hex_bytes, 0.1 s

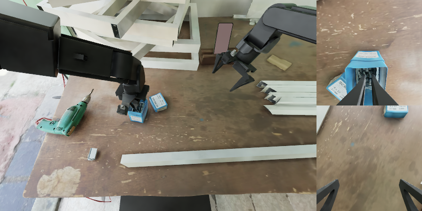R 242 416 356, -41 89 -21, -45 0 89, 99. L -96 469 273, -4 99 -16, -97 0 22, 10. Base. Camera 560, -1 86 51, 100 2 0

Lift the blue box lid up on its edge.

85C8198BF8477F27F20287F97FC761800800800DC68007FE7FC
